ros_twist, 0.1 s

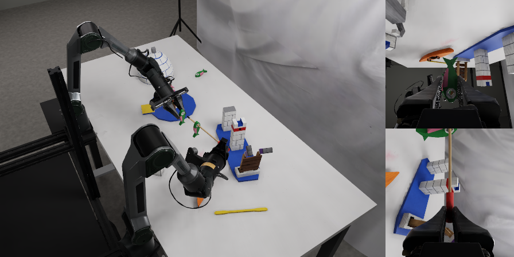R 361 -185 159, 79 57 -23, 29 -1 96, 11. L 337 71 137, 17 -83 -54, 98 18 2, 25. Camera -127 -825 1009, 36 63 -69, 86 -50 0

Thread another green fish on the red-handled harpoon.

right_twist: {linear: {x: 0.000, y: 0.000, z: 0.000}, angular: {x: 0.00, y: 0.00, z: 0.00}}
right_gripper: {position: 0.000}
left_twist: {linear: {x: -0.013, y: -0.046, z: 0.029}, angular: {x: 0.00, y: 0.00, z: 0.00}}
left_gripper: {position: 0.014}
